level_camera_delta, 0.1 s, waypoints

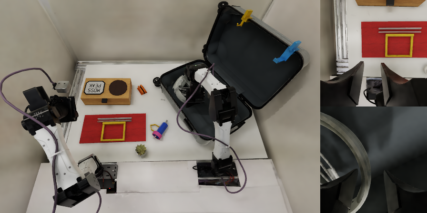R 184 876 557, 14 98 -12, -9 -11 -99, 49. L -371 671 365, -4 74 67, 100 1 5, 31. Camera 950, 1 86 52, 100 -2 0

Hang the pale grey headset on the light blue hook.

R500494507504502502501 L501500500501500501501
